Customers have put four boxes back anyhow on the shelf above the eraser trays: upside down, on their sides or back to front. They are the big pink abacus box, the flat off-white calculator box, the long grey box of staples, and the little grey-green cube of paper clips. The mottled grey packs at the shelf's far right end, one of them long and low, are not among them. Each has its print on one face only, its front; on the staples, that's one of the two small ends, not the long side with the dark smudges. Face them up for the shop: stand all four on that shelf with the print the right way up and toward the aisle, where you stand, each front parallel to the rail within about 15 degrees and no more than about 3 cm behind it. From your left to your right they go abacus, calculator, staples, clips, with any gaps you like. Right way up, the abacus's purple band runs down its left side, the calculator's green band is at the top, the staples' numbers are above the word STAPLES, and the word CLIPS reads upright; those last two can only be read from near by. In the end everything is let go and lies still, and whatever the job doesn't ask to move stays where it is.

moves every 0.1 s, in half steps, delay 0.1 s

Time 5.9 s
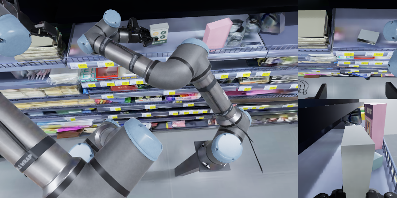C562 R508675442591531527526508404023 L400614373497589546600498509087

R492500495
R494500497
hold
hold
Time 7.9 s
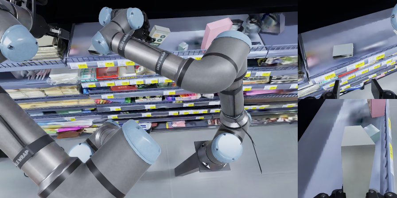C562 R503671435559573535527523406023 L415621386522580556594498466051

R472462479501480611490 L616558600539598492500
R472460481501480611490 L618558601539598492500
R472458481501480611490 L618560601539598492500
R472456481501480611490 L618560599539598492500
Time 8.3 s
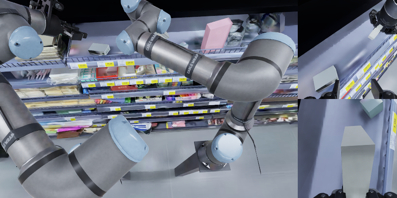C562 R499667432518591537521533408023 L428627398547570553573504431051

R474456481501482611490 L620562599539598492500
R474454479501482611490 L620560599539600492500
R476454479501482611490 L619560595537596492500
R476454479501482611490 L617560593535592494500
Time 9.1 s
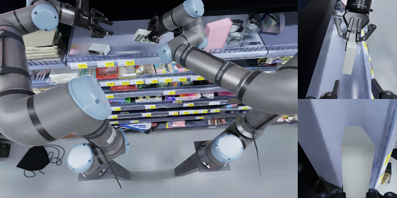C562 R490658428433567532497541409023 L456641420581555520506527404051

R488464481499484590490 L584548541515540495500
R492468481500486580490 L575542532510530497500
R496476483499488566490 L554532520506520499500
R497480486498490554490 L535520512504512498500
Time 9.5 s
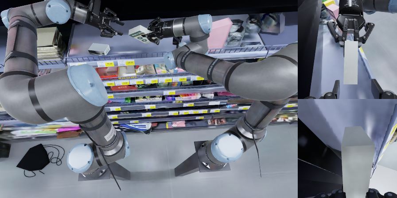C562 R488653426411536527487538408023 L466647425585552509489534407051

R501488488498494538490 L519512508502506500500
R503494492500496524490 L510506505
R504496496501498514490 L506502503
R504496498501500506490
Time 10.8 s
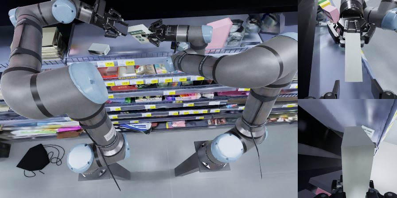C562 R488651425405517524483535408023 L469649427585552506485535407051

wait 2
L518514502502502500500
L536526504
L554538506502504500500
L570546505
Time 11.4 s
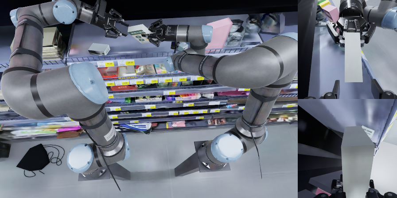C562 R488651425405517524483535408023 L471650427585552506485535408051

L568546505
L562540504
L544530503500502500460
L530520501500500500460
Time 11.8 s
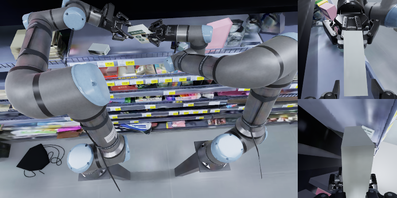C562 R488651425405517524483535408023 L478655427585553505484536408051

L518512500500500500460
L510508501
L506504501500500500460
L504504498498500500474
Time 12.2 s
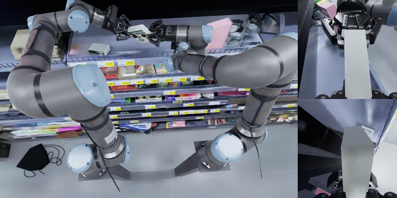C562 R488651425405517524483535408023 L481657428585553506484536408025

L504504498498500500477
L504504498498500500477
L504504498498502500477
L504504498
L504502498
L504502498
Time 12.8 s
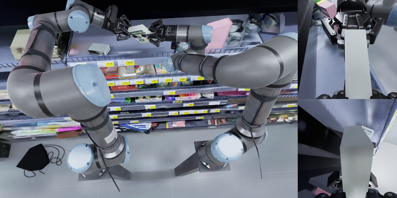C562 R488651425405517524483535408023 L481657428585553505484535408023

L504502498
L504502498
L504502498
R500500500500500500518 L504502498
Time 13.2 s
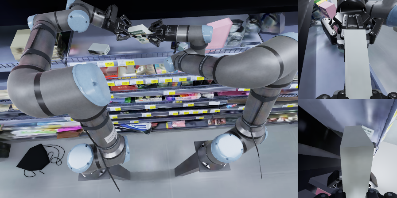C562 R488651425405517524483535408023 L481657428585553505483535408023

R500500500500500500518 L506502499
R523498496500500500518 L506502499
R543496494500500500518 L506502499
R568490485500500500514 L504502498
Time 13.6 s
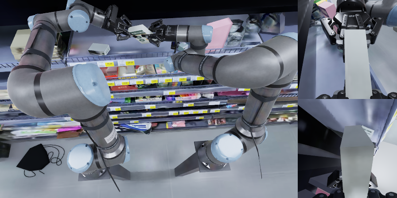C562 R488651425405517524483535408033 L481657428585553505483535408023

R586486481
R588474469
R583464458
R558446444 L508504501495494508490
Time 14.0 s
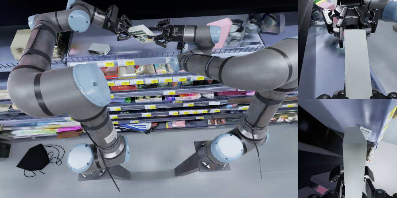C562 R497649422404517524483535408041 L481657428585553505483535408023

R535432429 L512504501490490515490
R514428427 L524508502481482528490
R497428429 L532508503472474537490
R489448447 L538512504465468547490
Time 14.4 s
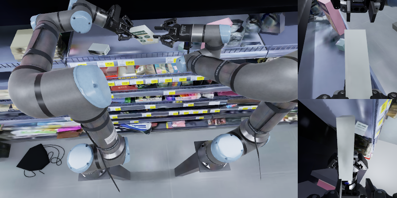C562 R502642415405517524483535408041 L483658428582558505485530406023

R488466463 L542514506462464552490
R492482479 L542518504463466550490
R495492489 L540522504465468547490
R497496494 L532528501470474539490
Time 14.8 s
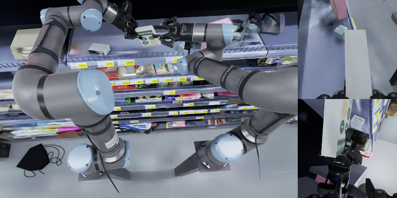C562 R501637410405517525483535408041 L488660428568573504493513401023

R496500498 L526530501475478532490
L516524500484484522490
L510516499490490515490
L506508501495494508490
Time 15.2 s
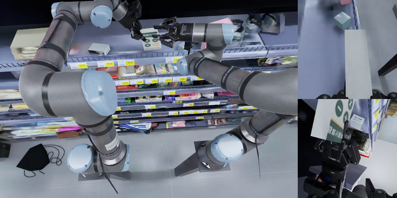C562 R501636409405517524483535408041 L491664428556583502502501400023

hold
hold
hold
hold
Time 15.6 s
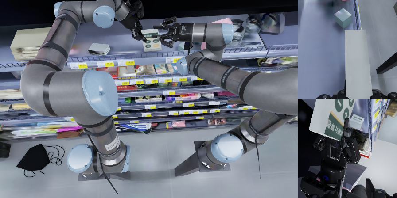C562 R501636409405517524483535408041 L492665428554584501503499400023

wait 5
L498510498496500504490
L498520496491498509490
L499536494491496511490
L501546494491496511490
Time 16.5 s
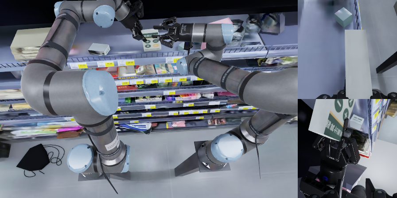C562 R501637409405517524483535408041 L492666428553585501504498400023

L501548494493496507490
L500548496495498506490
L500536496498498502519
L500524498498500502519
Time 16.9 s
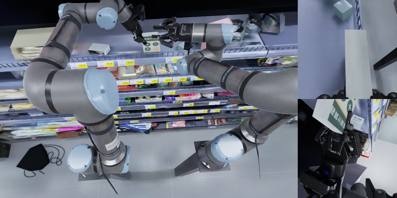C562 R501637409405517524483535408041 L492671427550586499505496400023

L500514498498500500519
L500508498498500500519
L478496498498500500517
L454484497
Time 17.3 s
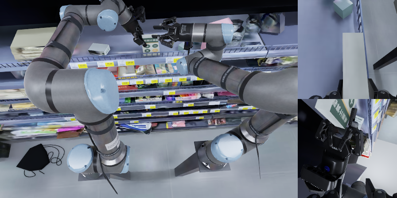C562 R501637409405517524483535408041 L492673427550587499505495400041

L424478494500500504500
L400468494501502508500
L384476492502506522537
L374486489502510534538
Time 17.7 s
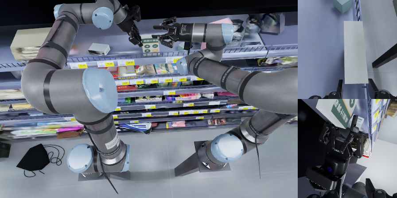C562 R501637409405517524483535408041 L484671427549587498505495400041

L370502489502516557538
L366516490503520573538
L368522492501524589527
L374526495502526599512
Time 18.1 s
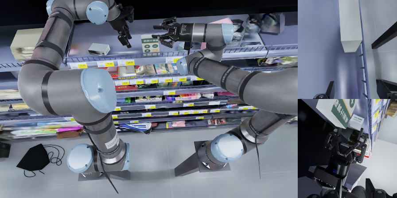C562 R501637409405517524483535408041 L469671426530595496500496400073

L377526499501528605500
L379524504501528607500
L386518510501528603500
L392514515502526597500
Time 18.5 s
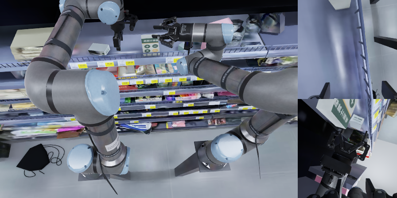C562 R501637409405517524483535408041 L454675425488599495491494401079

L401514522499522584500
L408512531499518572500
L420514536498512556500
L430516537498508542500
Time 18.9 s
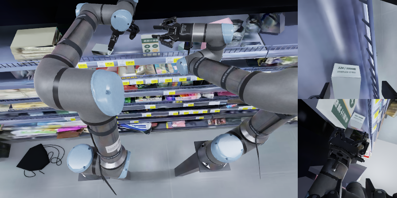C562 R501637409405517524483535408041 L442677427453588498484490402079

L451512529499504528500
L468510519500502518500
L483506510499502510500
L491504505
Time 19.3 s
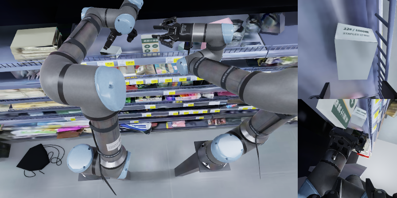C562 R501637409405517524483535408041 L435679431441581499484487402079

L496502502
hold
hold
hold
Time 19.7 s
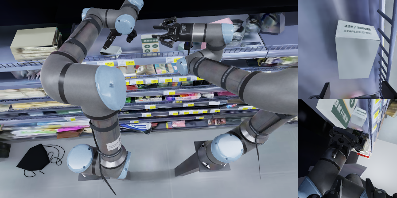C562 R501637409405517524483535408041 L434679432440580499483486402079

hold
L498514502501502494500
L496528504499504490500
L492542503499506490500
L486552501499504490500
L484552498501504494500
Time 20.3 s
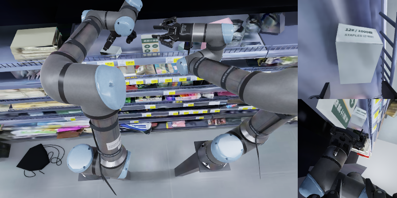C562 R501637409405517524483535408041 L434682432442581500481486403079

L482552496
L486538499500500498460
L488526499500500498460
L492516499500500498460
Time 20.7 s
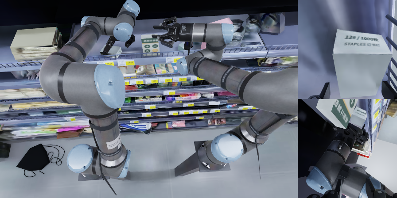C562 R501637409405517524483535408041 L432688432443582500480486403079

L494510499
L496506500500500500460
L496504500500500500460
L498488502500498500460
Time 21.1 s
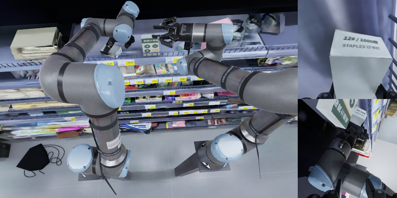C562 R501637409405517524483535408041 L432690432443583501479487403059

L500472504500498498460
L500458504502500496490
L502448504505500494490
L502454502505500494490
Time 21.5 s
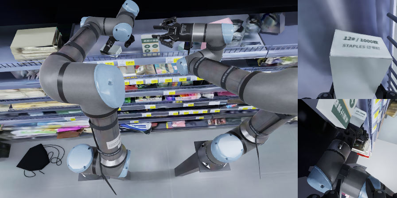C562 R501637409405517524483535408041 L432688432444583500479486403059

L502464500
L500476500
L500484500
L498488502
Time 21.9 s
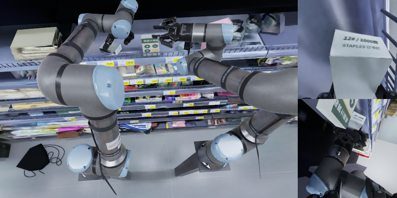C562 R501637409405517524483535408041 L432684432445584501479488403059

L498490502
L498492502
L498494500
hold
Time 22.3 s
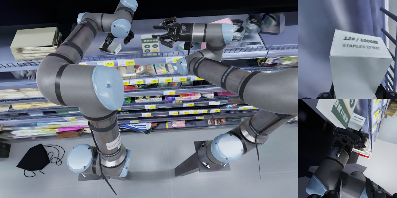C562 R501637409405517524483535408041 L432683432446584502479488403059

hold
hold
hold
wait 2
R484502514502500504538 L506494499505502492490
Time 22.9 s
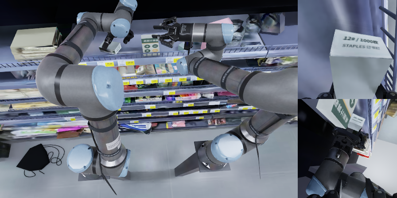C562 R501637409405517524483535408041 L432682432446584502479489403059

R469504529505500507538 L513484495510504485490
R445508549507500511538 L521468494517506474490
R425510561511498513538 L527456495520508466490
R420512558509498511527 L539444490523510452490
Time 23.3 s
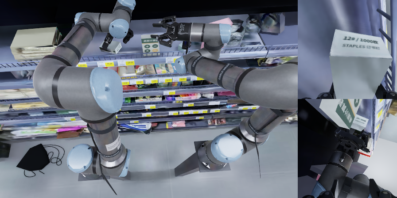C562 R498637413404515525482536408059 L433681432450587505477493403059

R420512552509498509512 L552436487524514440490
R438508536505498507500 L570434485524516424490
R458506522 L586434483521518414490
R473502511 L598436484516520405490
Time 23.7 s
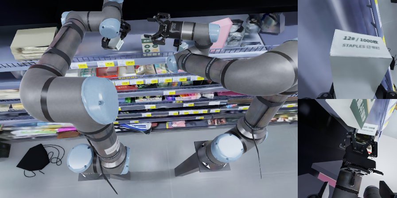C562 R490638419404510525481538410079 L439674430473595516473508404059

R483502504 L608436485510522399490
R490500501 L610436487505522396490
R492500499 L612436489501524396490
R494500499 L609436493497524395490
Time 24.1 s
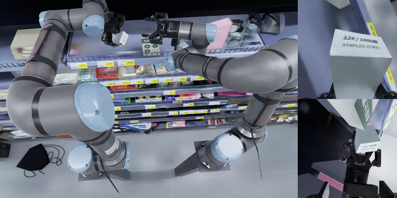C562 R488639420404509525480538410078 L451667428514597521471524407059

R496500500 L605436499495524397490
L596438504492522403490
L588446509491520409490
L575454514490518419490
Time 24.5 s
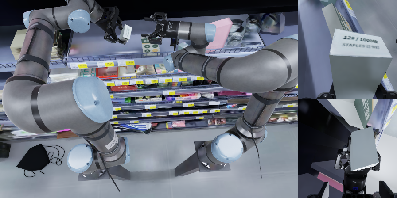C562 R487639420403509524481538410078 L464660427555582514474533409059

L567462515491516429490
L553470516492512441490
L543476514493510451490
L529484511496506465490
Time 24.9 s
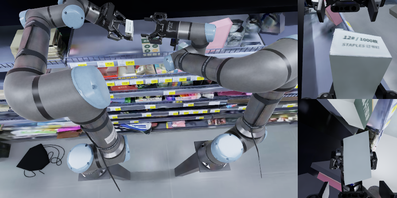C562 R487639420403509524481538410078 L473655428578562507478537410059

L517490508496504477490
L510496505497502488490
L504498504499500494490
hold
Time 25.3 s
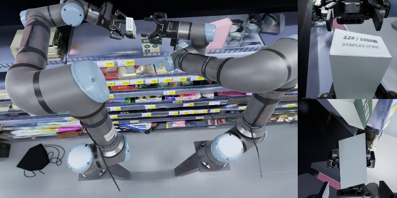C562 R487639420403509524481538410078 L475654429585553504480538410059

hold
hold
hold
hold
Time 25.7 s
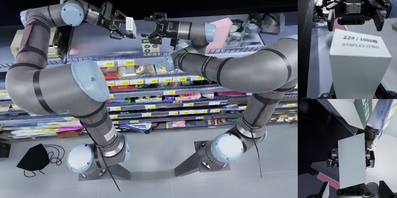C562 R487639420403509524481538410078 L475654429585552504481538409059

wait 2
R479502506502502500500
R457504512504502498500
R434506515
R414508517
R416508515
R424508514
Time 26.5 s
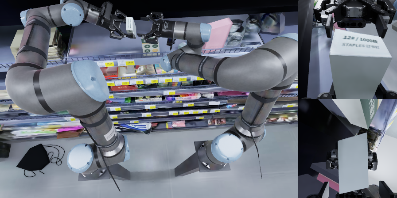C562 R481639422404509526480540410078 L475654429585552504481538409059

R445506510500500498460
R461504506500500498460
R476502503500500500460
R484502502
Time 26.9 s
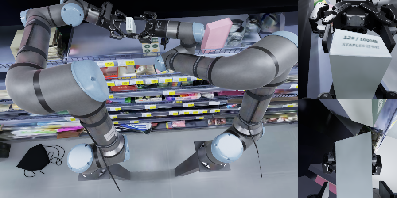C562 R475640423404509526480540411073 L475654429585552504481538409059

R488502501500500500460
R490500499500500500460
R492502499500500500460
R494502499500500500460
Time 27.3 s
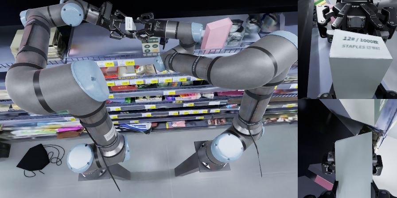C562 R474640424404509526480541411049 L475654429585552504481538409059

R494502499500500500460
R496502500
R496502500
R496502500
R496502500 L502500498500500500514
R496502500 L502498498500500500510
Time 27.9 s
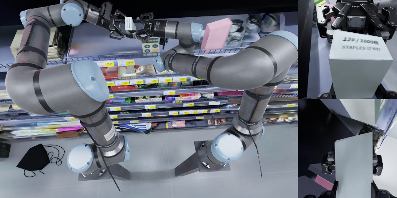C562 R473640424404509526480541411049 L475654429585552504481538409059

R496502500 L488488501500500500510
R496502500 L472478501500500500510
R496502500 L452468493500500500510
R496500498 L433462487
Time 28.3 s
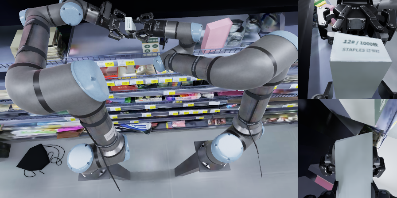C562 R473640424404509526480541411049 L474653429585552504481538409070

R500490500505496492490 L426466460
R506480501510492485490 L424470438
R524470504521484470490 L427482406
R544460507528480459490 L434492381
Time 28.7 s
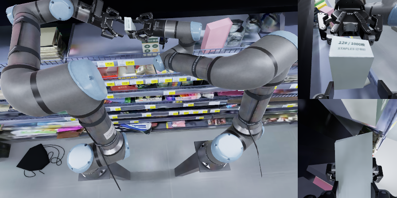C562 R473640423404512525482542411049 L466649426585552504481538409068

R577468514538474446490 L443502371
R599476514543468436490 L453508370
R619496514545464430490 L464512384
R633512512548460427490 L470512398
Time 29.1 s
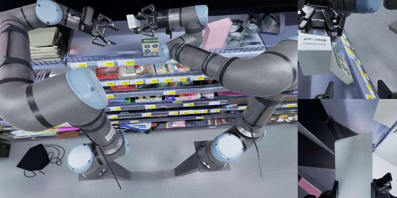C562 R479637425406529518502556417049 L458648411585552504481538409068

R642532509546460424490 L481510428
R646546505546458424490 L489508455
R649564501544456422490 L493506473
R651578500544454420490 L497504488
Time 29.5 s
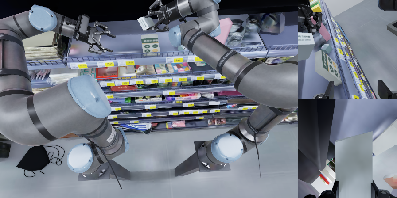C562 R494640427417555512534566432049 L456649402585552504481538410068

R647588499543454418490 L499502494
R643596501541452418490
R628602509536452419490
R613606516532452421490
